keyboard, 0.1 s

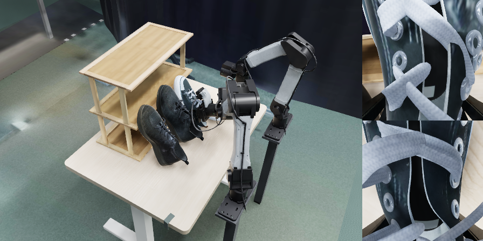R 270 1011 1220, -4 100 -2, -27 1 96, 63. L 50 957 1131, -83 34 45, 50 9 86, 63. Camera 1048, 0 67 74, 100 0 0

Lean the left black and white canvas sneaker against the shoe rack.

R> x41 L> a1 f1 z19
